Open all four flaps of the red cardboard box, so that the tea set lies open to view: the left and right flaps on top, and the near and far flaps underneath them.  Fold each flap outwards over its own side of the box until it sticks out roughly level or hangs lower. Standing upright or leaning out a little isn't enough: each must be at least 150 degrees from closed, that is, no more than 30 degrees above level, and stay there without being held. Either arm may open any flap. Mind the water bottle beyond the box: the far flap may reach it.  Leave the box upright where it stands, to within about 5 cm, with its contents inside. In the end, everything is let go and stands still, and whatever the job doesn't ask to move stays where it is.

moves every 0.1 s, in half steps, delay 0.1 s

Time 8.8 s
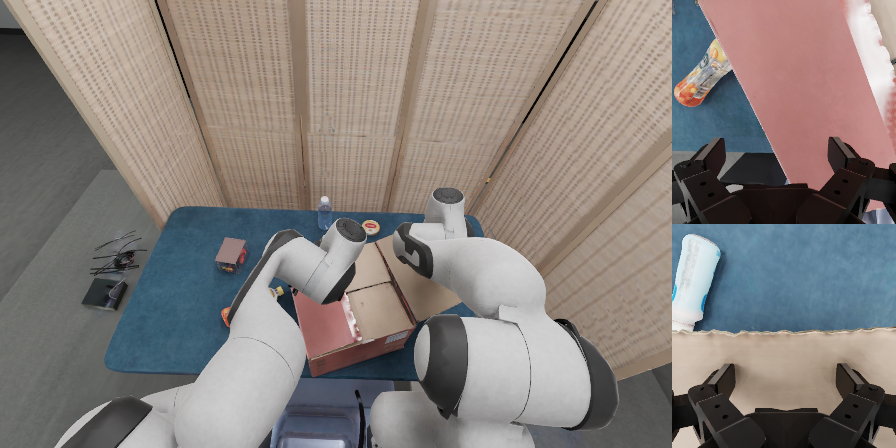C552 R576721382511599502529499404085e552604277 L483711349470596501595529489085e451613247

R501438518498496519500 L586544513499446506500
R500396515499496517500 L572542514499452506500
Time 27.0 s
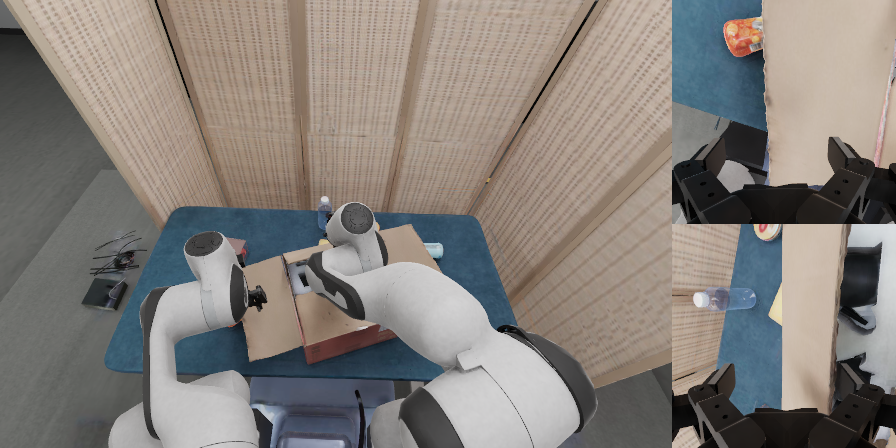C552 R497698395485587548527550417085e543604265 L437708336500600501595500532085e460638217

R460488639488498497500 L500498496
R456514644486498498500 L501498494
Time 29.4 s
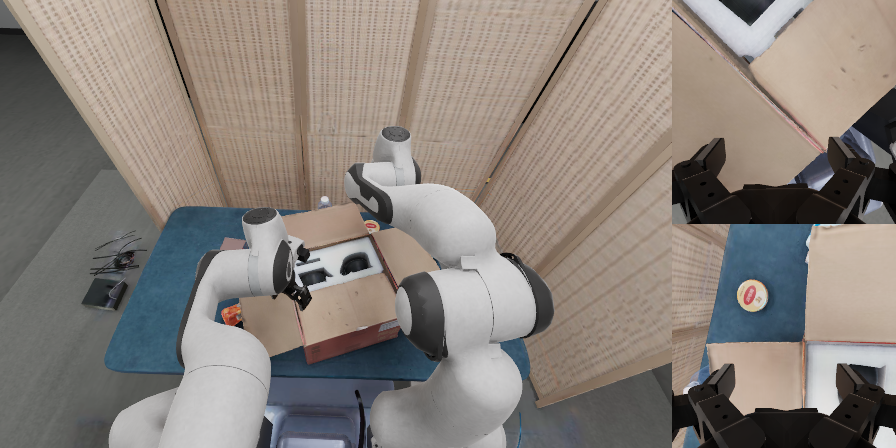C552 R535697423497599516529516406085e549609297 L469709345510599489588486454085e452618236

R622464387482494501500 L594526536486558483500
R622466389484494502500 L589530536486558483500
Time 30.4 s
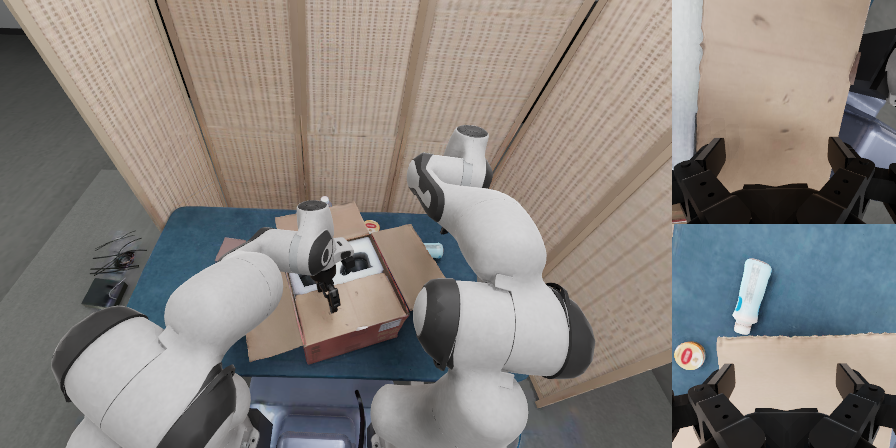C552 R578693405501600501528500404085e554606289 L495721351511596472541470414085e442605272

R478478456498492504500 L519526526492522492500
R478478456498492504500 L512516523495516496500
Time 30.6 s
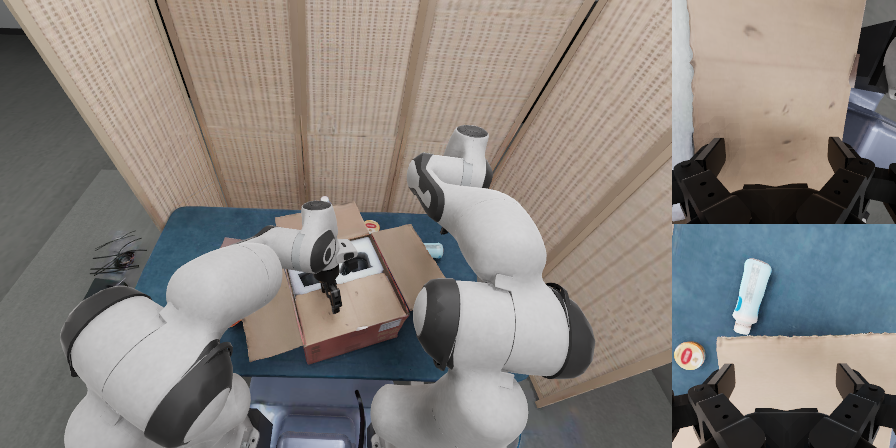C552 R578693405501600501528500404085e554606289 L497723352511595470535468412085e440605278

R478478456498492504500 L508510521497512497500
R478478456498492504500 L505506519500510500500
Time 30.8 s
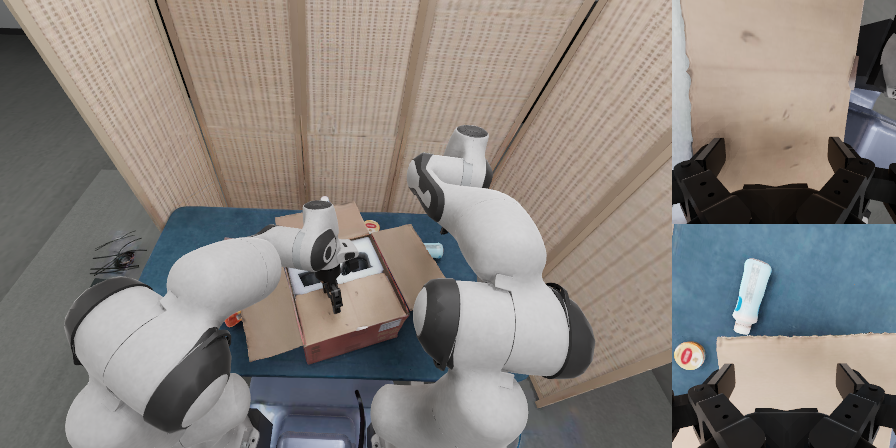C552 R578693405501600501528500404085e554606289 L498724352511594468533466412085e439605281

R478478460499494502500 L503506519500508500500
R480480470 L501506518500508500500
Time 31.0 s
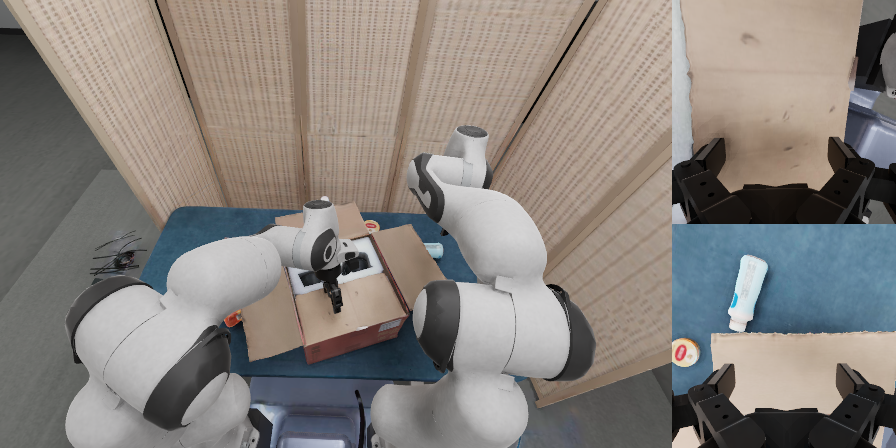C552 R578693403501600499530498405085e553606288 L498724352511594468532466411085e439605282

R484482480 L501508518500508500500
R491486490 L501508518500508500500
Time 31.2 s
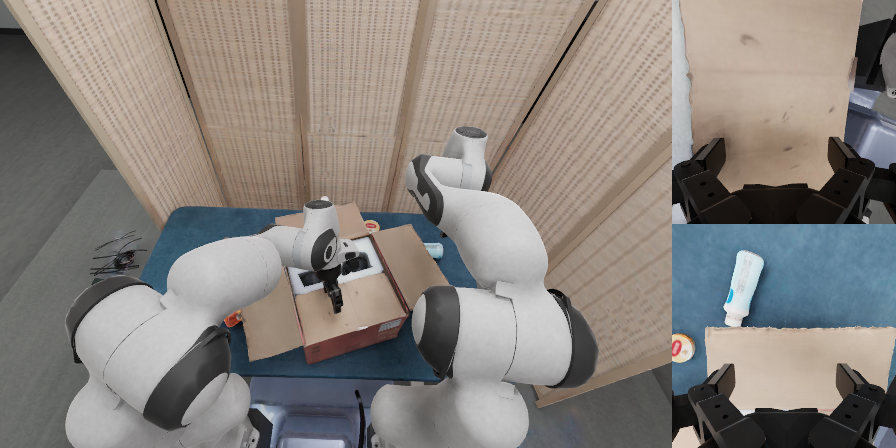C552 R577692401501600498531498405085e552605286 L498724352511594468532466411085e439605282

R495488496 L501508518500508500500
R496490498 L501508518500508500500
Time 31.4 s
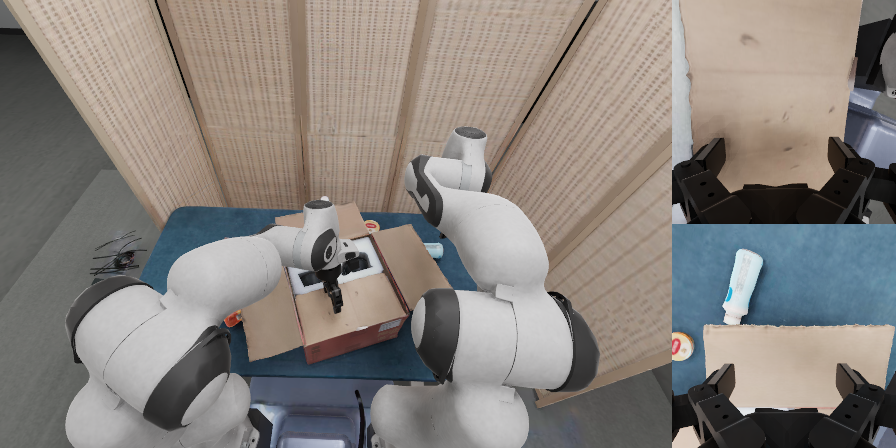C552 R576692400501600498531498405085e552605285 L498724352511594468532466411085e439605282

R496488498 L500508520500508500500
R496488498 L502508516498506499500
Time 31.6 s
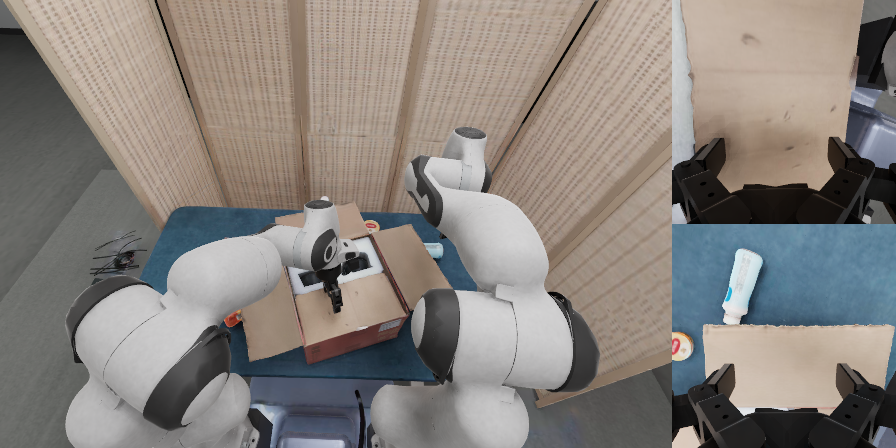C552 R576692400501600498531498405085e552605285 L498724353511594469531467411085e439605282

R496488500 L504508511
R496488500 L503508508
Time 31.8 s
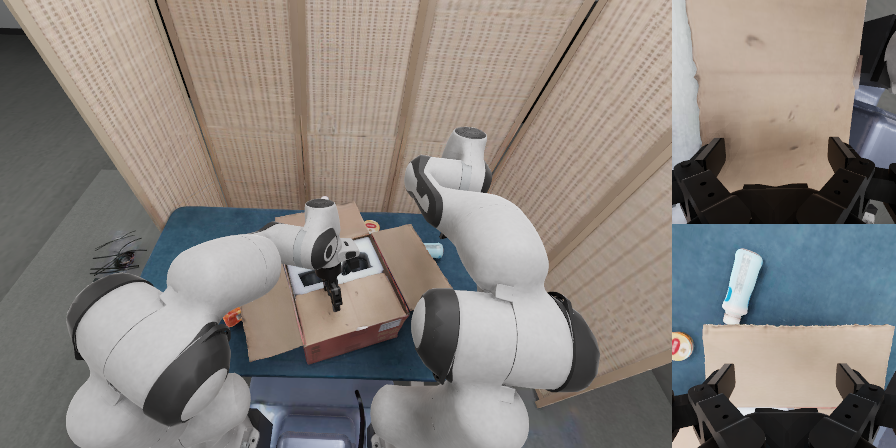C552 R576692400501600498531498405085e552605285 L498724354510595469530467410085e439605283

R496488500 L502506505
R496488500 L502506505
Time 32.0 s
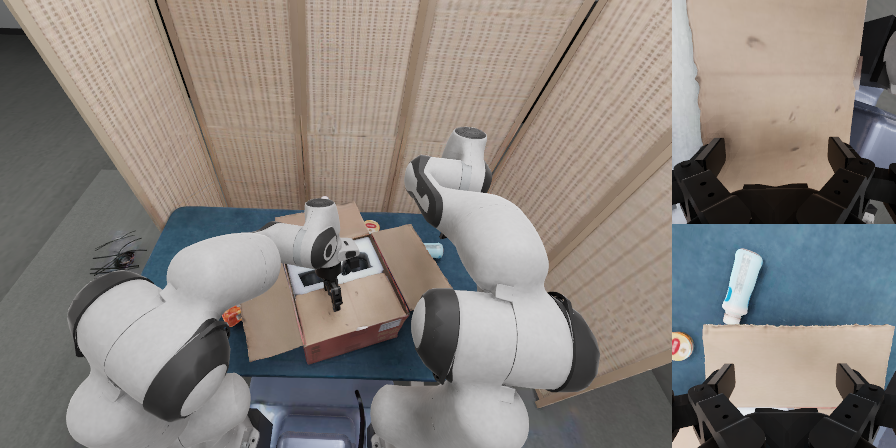C552 R576692400501600498531498405085e552605285 L498724354510594468530467411085e438605284

R496488500 L502504505
R496488500 L502504505
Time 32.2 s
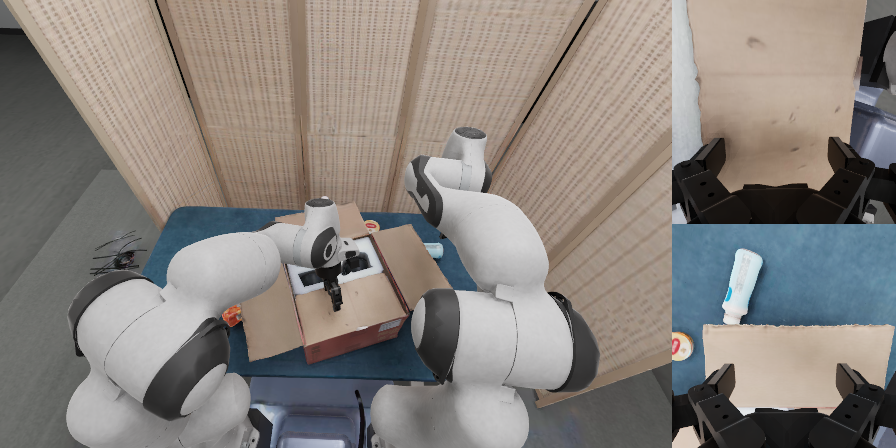C552 R576692400501600498531498405085e552605285 L498724354510594468530467411085e438605284

R496490500 L500506504
R496494498 L501506503
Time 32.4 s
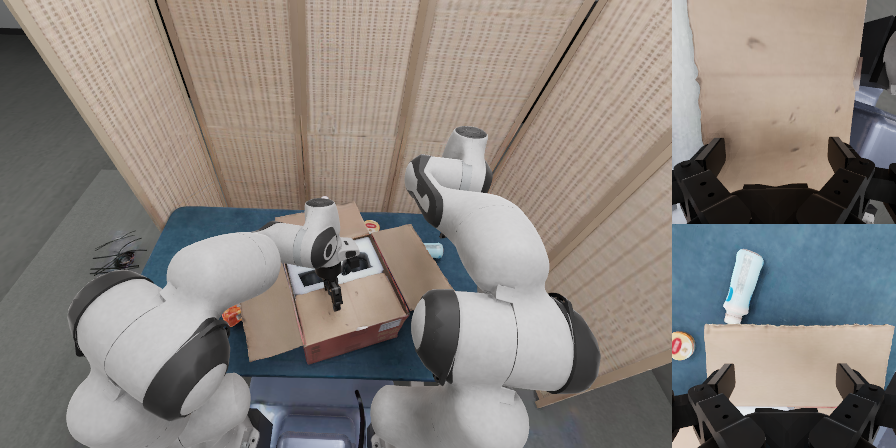C552 R576691400501600499531499405085e552605285 L498724354510594468530467410085e438605284

L501506503
L501506503
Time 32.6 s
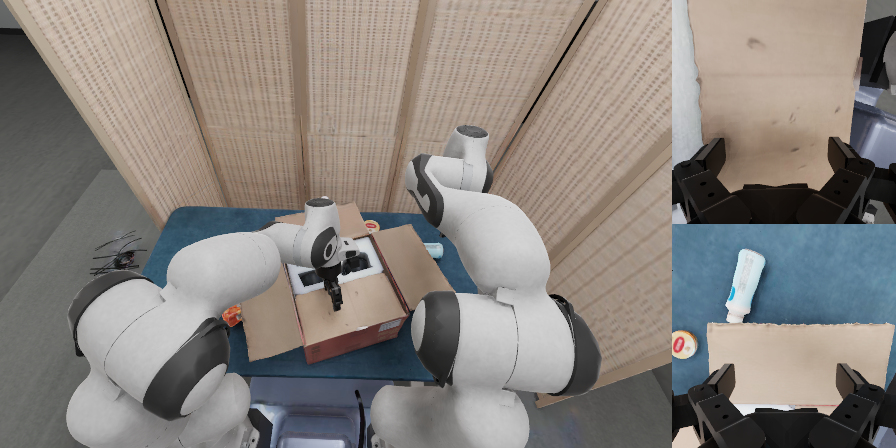C552 R576690400501600500531500405085e552605284 L498724354510594468530467410085e438605284

R498504499 L501506503
R500504500 L500506504
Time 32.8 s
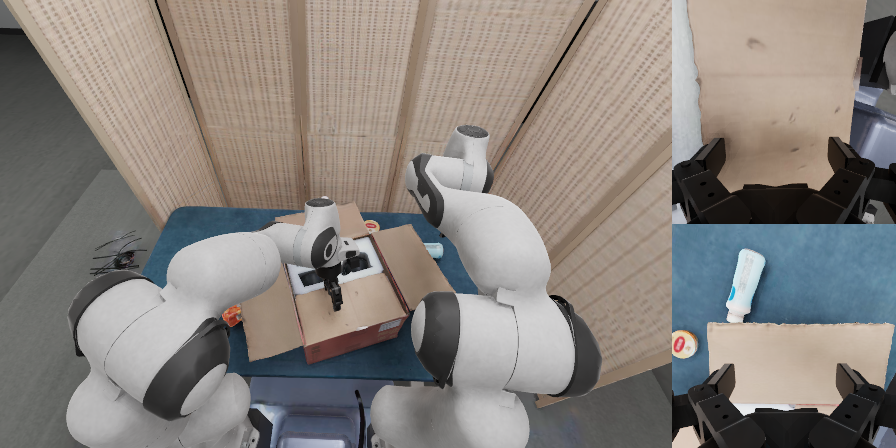C552 R576690400501600500531500405085e552605284 L498724354510594468530467410085e438605284

L501506503
L503504503
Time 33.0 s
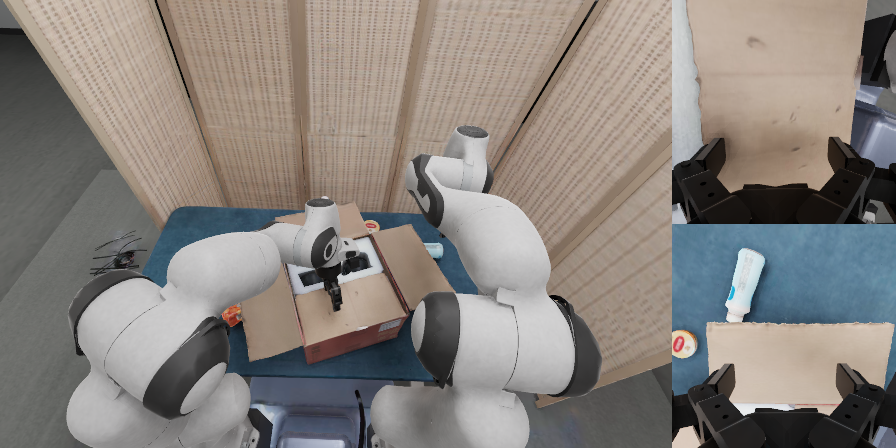C552 R576690400500600500531500405085e552605284 L498724354510594468529467410085e438605285

L503502503
L501502503
